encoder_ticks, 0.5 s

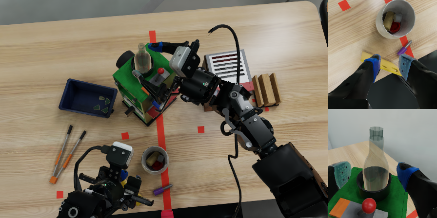R joints 32 23 -39 72 32 30 2, 409 16 266, 56 83 -6, 83 -56 2, 59. L joints 8 -39 35 125 -36 22 65, 180 72 130, 29 -32 -90, -42 -89 18, 25. Camera 149 0 813, 26 -3 -96, -10 -99 0
2408,2312,1605,2866,2412,2392,2076,59,2138,1602,2442,3472,1639,2297,2793,25

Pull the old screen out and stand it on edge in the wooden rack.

2311,2498,1629,3033,2501,2385,2092,60,2160,1548,2473,3503,1732,2247,2718,24
